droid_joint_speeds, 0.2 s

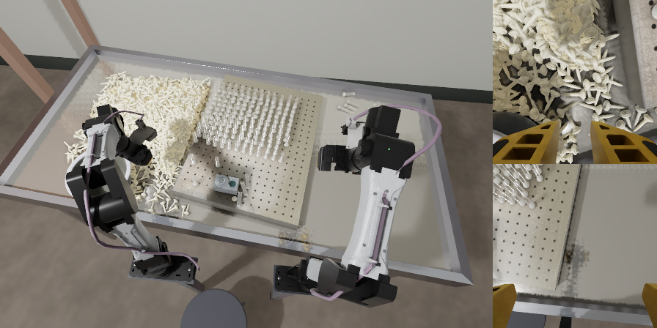R joints -12 77 98 -85 -5 -11, 272 -272 351, 45 0 -89, 1 -100 1, 94. L joints 26 102 81 -61 14 50, 339 356 159, 23 -15 -96, -41 -91 4, 21. Camera -103 -25 958, 49 2 -87, 8 -100 2

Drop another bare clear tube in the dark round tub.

[0.00, 0.00, 0.00, 0.00, 0.00, 0.00, 0.00, -0.36, -0.03, -0.06, 0.11, -0.01, -0.24, 0.77]
